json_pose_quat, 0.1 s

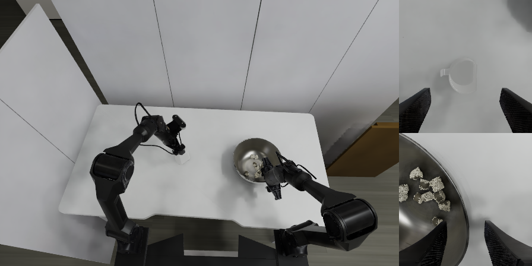R 218 -231 96, 22 6 -97, -95 -23 -23, 44. L 362 151 136, 12 -25 -96, -77 -64 7, 85. Camera -143 16 1044, 53 3 -85, 2 -100 -3
{"right": {"position": [0.218, -0.231, 0.096], "rotation": [0.092, -0.781, 0.613, -0.070], "gripper": 0.044}, "left": {"position": [0.362, 0.151, 0.136], "rotation": [0.088, 0.898, -0.417, 0.110], "gripper": 0.085}}

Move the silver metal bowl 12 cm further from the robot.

{"right": {"position": [0.222, -0.231, 0.088], "rotation": [0.095, -0.783, 0.610, -0.073], "gripper": 0.000}, "left": {"position": [0.364, 0.155, 0.140], "rotation": [0.085, 0.901, -0.411, 0.109], "gripper": 0.086}}
